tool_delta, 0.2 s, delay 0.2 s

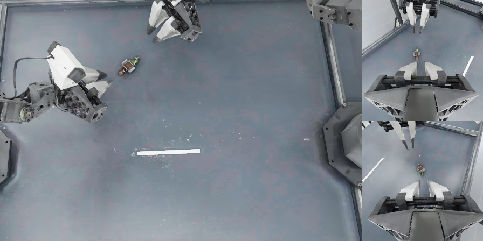R -68 731 425, -68 62 -40, -50 2 86, 23. L -181 722 299, 60 60 53, 66 0 -75, 18. Camera 798, 0 96 28, 100 0 0

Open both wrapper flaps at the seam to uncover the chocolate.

done
